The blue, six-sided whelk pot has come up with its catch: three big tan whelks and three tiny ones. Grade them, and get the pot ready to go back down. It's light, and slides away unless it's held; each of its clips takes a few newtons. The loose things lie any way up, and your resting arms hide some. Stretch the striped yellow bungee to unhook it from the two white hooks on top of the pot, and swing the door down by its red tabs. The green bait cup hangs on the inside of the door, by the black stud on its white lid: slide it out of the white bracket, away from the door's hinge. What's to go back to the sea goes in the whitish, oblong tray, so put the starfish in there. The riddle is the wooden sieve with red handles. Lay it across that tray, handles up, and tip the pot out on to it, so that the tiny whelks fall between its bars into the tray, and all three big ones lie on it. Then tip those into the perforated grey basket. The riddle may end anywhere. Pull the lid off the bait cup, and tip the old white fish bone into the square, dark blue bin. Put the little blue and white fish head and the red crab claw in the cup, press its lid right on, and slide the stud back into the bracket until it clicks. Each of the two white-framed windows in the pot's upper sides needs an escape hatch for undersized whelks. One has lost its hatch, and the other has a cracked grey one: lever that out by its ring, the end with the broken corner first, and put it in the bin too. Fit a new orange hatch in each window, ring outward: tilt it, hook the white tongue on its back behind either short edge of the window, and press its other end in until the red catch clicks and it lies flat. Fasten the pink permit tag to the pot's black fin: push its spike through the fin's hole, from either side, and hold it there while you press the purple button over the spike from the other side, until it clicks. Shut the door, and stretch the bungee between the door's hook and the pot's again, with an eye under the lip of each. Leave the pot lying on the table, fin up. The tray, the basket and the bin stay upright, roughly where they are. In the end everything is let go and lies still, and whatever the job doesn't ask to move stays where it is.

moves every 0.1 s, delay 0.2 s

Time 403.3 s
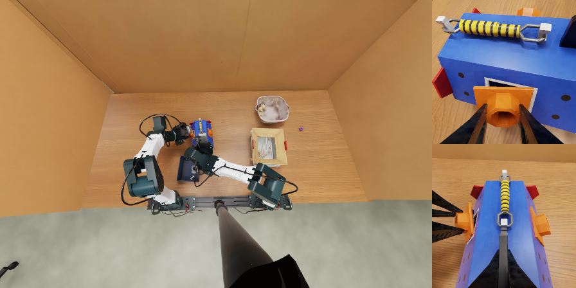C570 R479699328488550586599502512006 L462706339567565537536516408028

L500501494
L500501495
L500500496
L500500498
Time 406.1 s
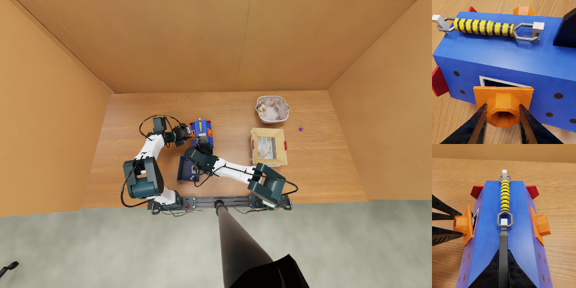C570 R479699327488550586599502513006 L462706337566566536536514408028

L507500504496511498490
R502500502 L508501505496512497490
R502500502 L509501505497513496490
R502500502 L509502505497513496490
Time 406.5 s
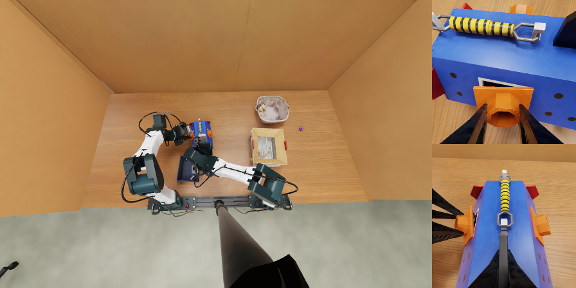C570 R479699327488550585599503513006 L462706337567569527530508405028

R502500502 L509502505497513495490
R502500502 L510503505497513495490
R502500502 L510504505497513495490
R501500502 L509503504499510495490
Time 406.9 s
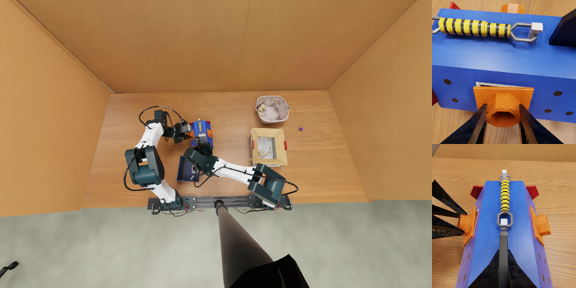C570 R479699327488550585599503513006 L462707337570571512518500402028

R501500502 L508504504501506495490
R501500502 L508504503501504495490
R501500502 L508504503500503496490
R501500502 L507504503500502496490
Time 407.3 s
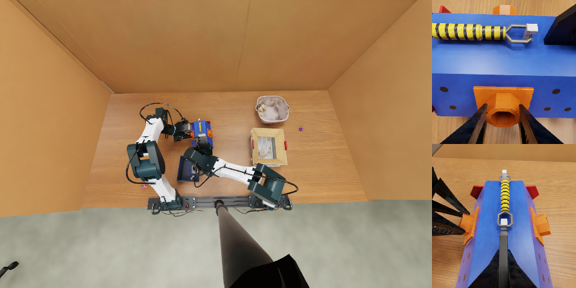C570 R479699327488550585599502513006 L463707337571570509513499401028

L507504503500502496490
L506503502500502496490
L505503501
L503503500
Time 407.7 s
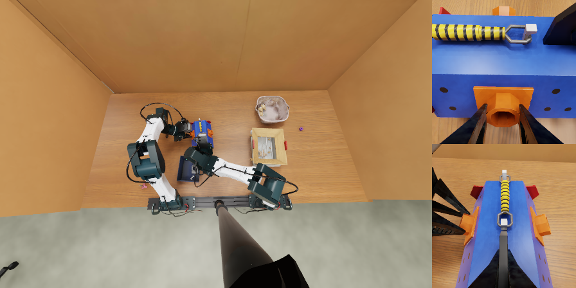C570 R480699327489550586599502512006 L464707338573568508511499401028

R497500499 L502502499
R497499499 L502502499
R497499499 L501502499
R497499499 L501502499
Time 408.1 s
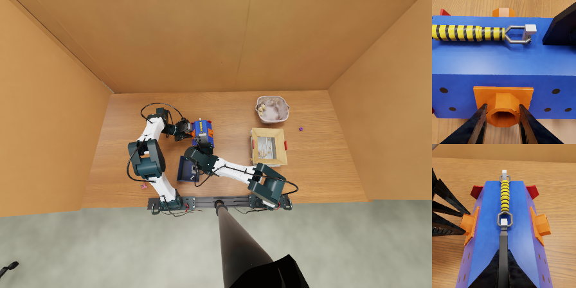C570 R480699328489550586599501512006 L464707338574567508511499401028

R497499499 L501502499
R497500499 L501502499
R498500499 L501502499
R497500499 L501502499
R498500499 L501502499
R498500499 L501502499
R498500499500500500539 L499500499499500501524
R498500499500500500539 L497497499500500501524
R498500499500500500524 L494495500501499501520
R498498499 L485492504503497501500
R498498499 L483490505503497501500
R498498499 L481488506503497501500
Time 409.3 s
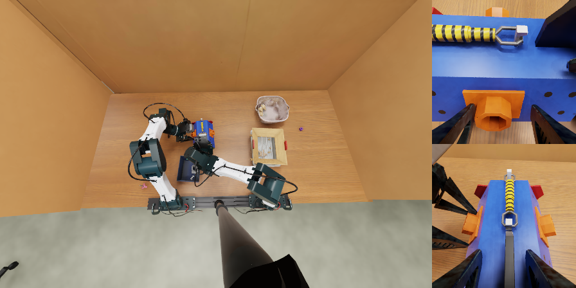C570 R480699328489551586599501512043 L467707336575567503508496400051

R498497499 L483489508504497501500
R499498500 L483490511505496501500
L483491511505495501500
L483490511505495501500
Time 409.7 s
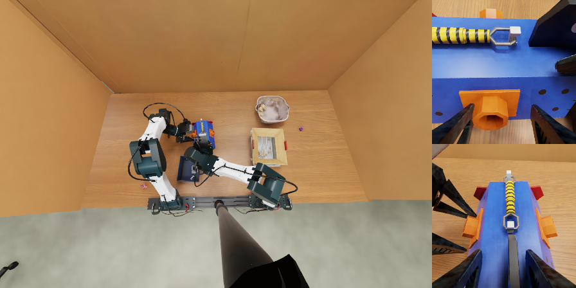C570 R479699328489550586599502512043 L467707335575566501506495400051

L483491511505495501500
L483491511505495501500
L486491510505496501500
L492492507504498501500
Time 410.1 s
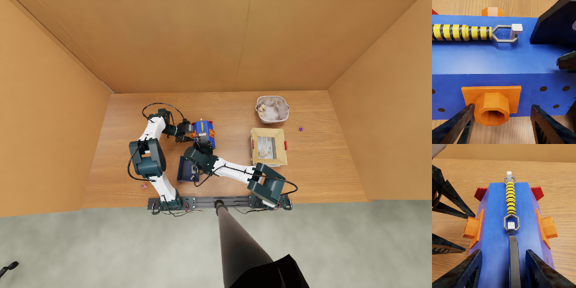C570 R479699328489550586599502512043 L464707336575566503508496400051

L497494504503499501500
L499495502
L499495501
L499495500
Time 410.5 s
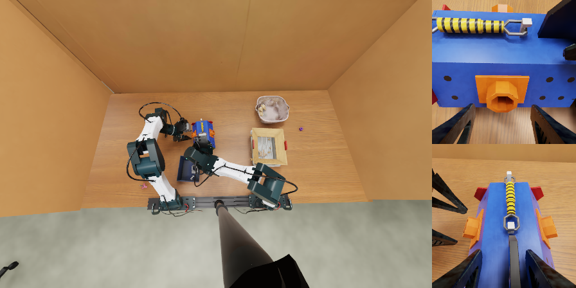C570 R480699328489550586599502512043 L463706337574567506510498401051

L499496500
L499496500
hold
hold
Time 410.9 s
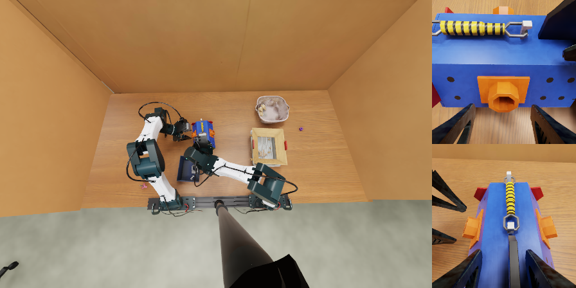C570 R480699328489550586599502512043 L463705338574567507510499401051

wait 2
R501491490500500500506 L492495497499498501500
R502482479500500500506 L483490494499495501500
R504469477 L480492489499488501500
R503457478501500505500 L482497483498482501500
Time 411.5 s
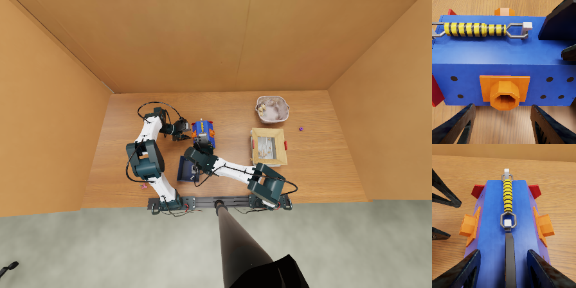C570 R481700326493552585599497510048 L460703338574567509512500401051

R508451496501502505500 L488505477495480500500
R511450511500503505500 L491509476491480499500
R514453520499503504500 L492512478490481498500
R512467517499502504500 L496512483490487498500
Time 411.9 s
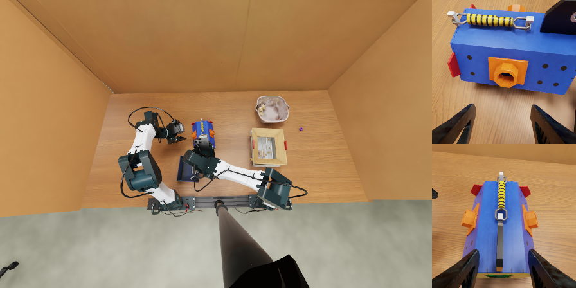C570 R483689322494554584599496510048 L454700334569567526530506405051

R516473517498501503500 L495512483491486498500
R520477517497500501500 L493512483492484499500
R524475521496500501500 L491512480492483499500
R528476522496500502500 L491511480492482498500
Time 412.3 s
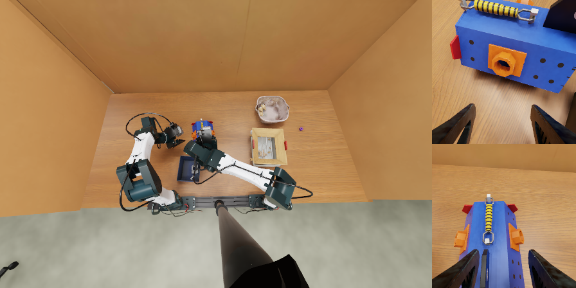C570 R489683329499556583600495505048 L452701330565568535544504410051

R530481520496500502500 L491513480492482498500
R533487519495500502500 L491514479491481498500
R534490519495500501500 L491514480492481498500
R534491519495499501500 L491514480492481498500
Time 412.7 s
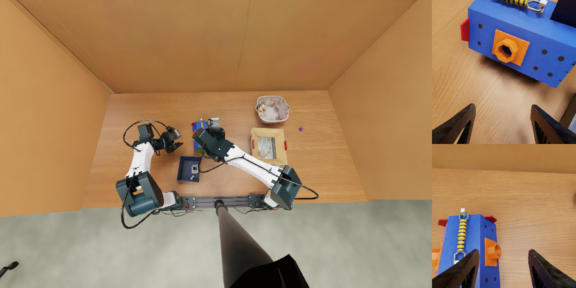C570 R501679337504559580600494499048 L448701326557568546559504420051

R534491518495499501500 L491515480491481498500
R522491510496497502500 L494515485492486498500
R521491511496497502500 L493515485492486498500
R524491513496498502500 L491516484492485498500
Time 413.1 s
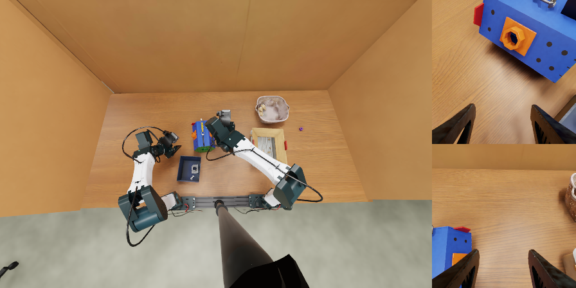C570 R513679345509564576600492494048 L445701322548569554572503431051

R532490518496499502500 L490516481493482498500
R521490512498498502500 L493515486494487499500
R520491512497497502500 L493516485493486498500
R523492514496498502500 L491517484493485498500
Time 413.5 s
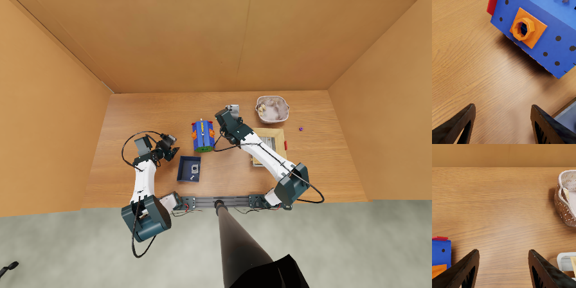C570 R524679350512567573599492491048 L442701318540569560581503442051

R531492519496499502500 L489517481493482498500
R521495514497498501500 L492515486493486499500
R520501513496497500500 L492516486493486499500
R523504514494498500500 L491517484493484498500
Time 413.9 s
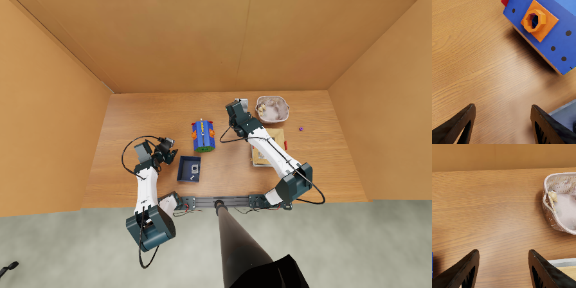C570 R534676356514569571599492488048 L439702315531570565589502455051

R531505517494499500500 L489518481493482498500
R535503517494500501500 L487517481494480499500
R534502514495499501500 L486517481493480499500
R532502512495498502500 L486518481493480499500
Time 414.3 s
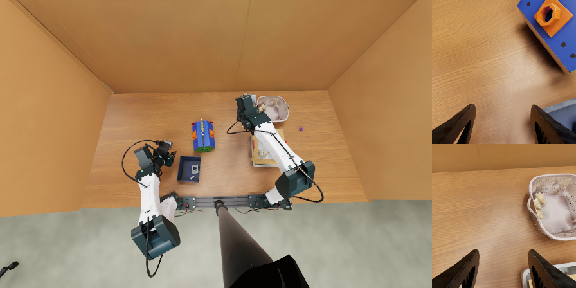C570 R545676360518572567598490484048 L437702311522570568594502467051

R533503509495498502500 L486518481493479498500
R535503507495498502500 L486520479492479498500
R534503506496498503500 L486520479492479498500
R534502503497497503500 L486521478492479498500
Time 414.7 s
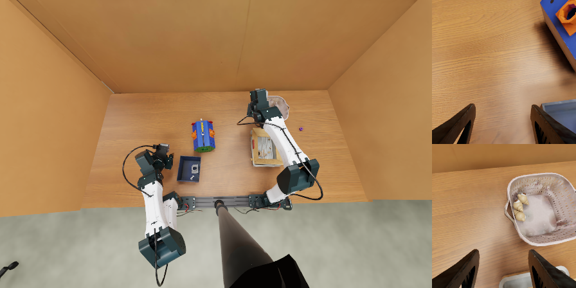C570 R559677364521575563597489480048 L433702307508570571599504485051

R534502501497497504500 L486521478492479498500
R535502499497497504500 L486521478492478498500
R536501497497497504500 L485521479492478498500
R535500496498497504500 L485521478492479498500
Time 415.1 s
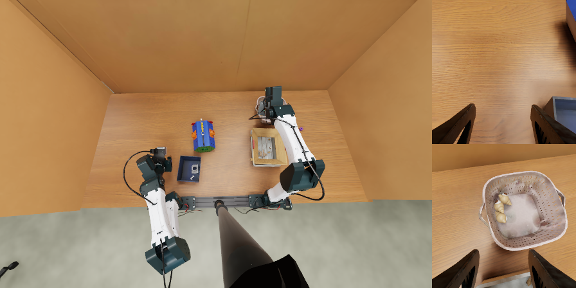C570 R575677364522578559597490476048 L429703302493571571600503506051

R535499496499497504500 L486521478492479498500
R520498497500496504500 L490519483493484498500
R520497497500496504500 L490519483493484499500
R524497497500496504500 L490520481493484499500
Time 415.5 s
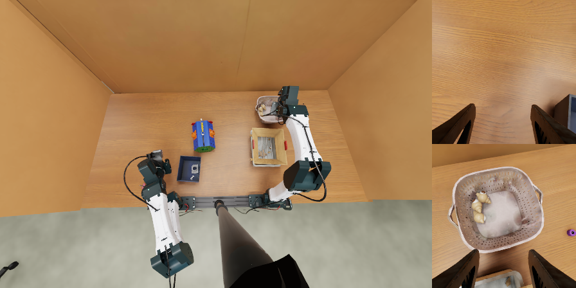C570 R588678362523579556596491473048 L425703298482571568597503523051

R534496497500497504500 L489521478492482499500
R524498498500497504500 L491519483493486499500
R521501499499496504500 L490517483493485499500
R524503499499496504500 L490519481493484499500
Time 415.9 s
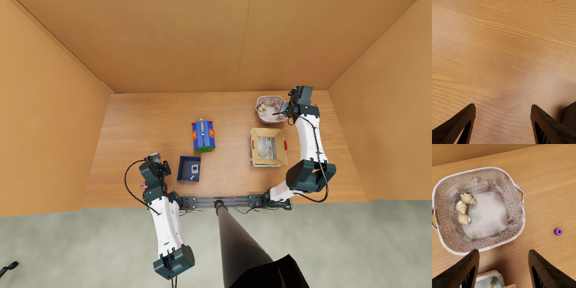C570 R599677361524580555595492470048 L423704295473571565593503535051

R532503499499497505500 L489519479493481499500
R538506496500498504500 L487519478493479500500
R536509497500498504500 L485519476493478500500
R528510498500497504500 L485518476493479500500
